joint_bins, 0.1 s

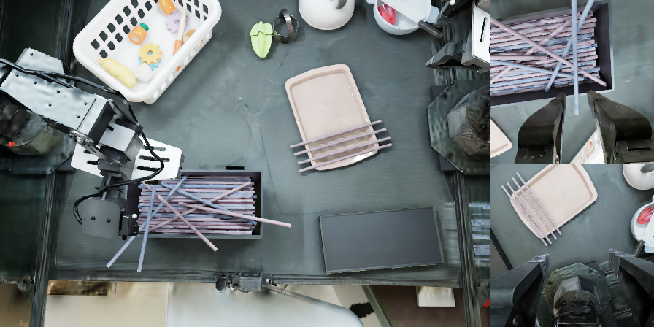R joints -20 -44 29 2 84 -3, 54 -279 278, 10 34 -94, 96 -27 0, 62. L joints -21 -7 12 -7 81 75, -139 167 205, -14 -1 -99, 11 99 -3, 21. Camera -250 -8 838, 21 3 -98, 1 -100 -3

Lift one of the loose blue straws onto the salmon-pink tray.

128 128 128 128 128 128 255 128 128 128 128 128 128 86
